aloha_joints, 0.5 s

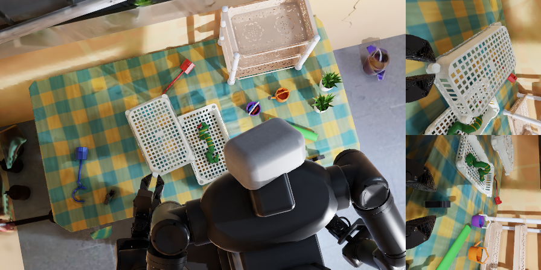R joints 48 -20 18 -66 4 -59 -4, 74 -164 50, 84 40 -37, 43 -90 0, 41. L joints 66 19 12 -120 9 0 -17, 171 276 94, 71 -30 -64, -39 -92 -1, 18. Camera 19 146 1798, 15 -4 -99, -24 -97 0
[1.160, 0.339, 0.210, -2.101, 0.152, -0.007, -0.293, 0.19, 0.844, -0.345, 0.308, -1.160, 0.069, -1.024, -0.069, 0.44]

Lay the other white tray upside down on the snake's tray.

[1.230, 0.314, 0.021, -2.148, 0.013, -0.045, -0.153, 0.00, 0.844, -0.345, 0.308, -1.160, 0.069, -1.024, -0.069, 0.43]
